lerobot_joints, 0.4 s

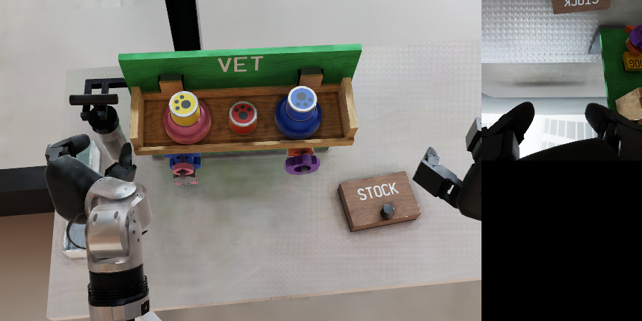R joints -44 -105 68 -11 -61 2 -60, 297 -228 232, 79 -1 -61, 1 100 0, 54, tips -14 50 130, -16 113 128, -47 42 59. L joints -33 12 7 0 -20 66 61, 396 218 144, 83 -31 -47, 32 95 -5, 50, tips 10 54 126, 10 112 133, 45 42 55. Camera 51 56 776, 43 -4 -90, -10 -100 0
{"right_j1.pos": -43.6, "right_j2.pos": -105.1, "right_j3.pos": 67.8, "right_j4.pos": -11.0, "right_j5.pos": -61.0, "right_j6.pos": 1.5, "right_j7.pos": -59.8, "right_grip.pos": 57, "right_thumb_x.pos": -14.1, "right_thumb_y.pos": 49.9, "right_thumb_z.pos": 129.9, "right_index_x.pos": -15.9, "right_index_y.pos": 113.5, "right_index_z.pos": 127.5, "right_middle_x.pos": -47.5, "right_middle_y.pos": 42.1, "right_middle_z.pos": 59.1, "left_j1.pos": -33.3, "left_j2.pos": 11.8, "left_j3.pos": 7.2, "left_j4.pos": -0.3, "left_j5.pos": -20.0, "left_j6.pos": 66.0, "left_j7.pos": 60.5, "left_grip.pos": 52, "left_thumb_x.pos": 10.1, "left_thumb_y.pos": 53.8, "left_thumb_z.pos": 126.0, "left_index_x.pos": 10.4, "left_index_y.pos": 112.3, "left_index_z.pos": 133.4, "left_middle_x.pos": 45.1, "left_middle_y.pos": 41.8, "left_middle_z.pos": 55.5}

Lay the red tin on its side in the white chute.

{"right_j1.pos": -43.6, "right_j2.pos": -105.1, "right_j3.pos": 67.8, "right_j4.pos": -11.0, "right_j5.pos": -61.0, "right_j6.pos": 1.5, "right_j7.pos": -59.8, "right_grip.pos": 63, "right_thumb_x.pos": -14.1, "right_thumb_y.pos": 50.3, "right_thumb_z.pos": 129.9, "right_index_x.pos": -15.7, "right_index_y.pos": 112.7, "right_index_z.pos": 127.5, "right_middle_x.pos": -47.5, "right_middle_y.pos": 42.1, "right_middle_z.pos": 59.1, "left_j1.pos": -18.2, "left_j2.pos": 19.0, "left_j3.pos": -7.6, "left_j4.pos": -19.7, "left_j5.pos": -13.6, "left_j6.pos": 61.7, "left_j7.pos": 63.4, "left_grip.pos": 58, "left_thumb_x.pos": 9.9, "left_thumb_y.pos": 54.6, "left_thumb_z.pos": 126.0, "left_index_x.pos": 10.2, "left_index_y.pos": 111.6, "left_index_z.pos": 133.3, "left_middle_x.pos": 45.1, "left_middle_y.pos": 41.8, "left_middle_z.pos": 55.5}
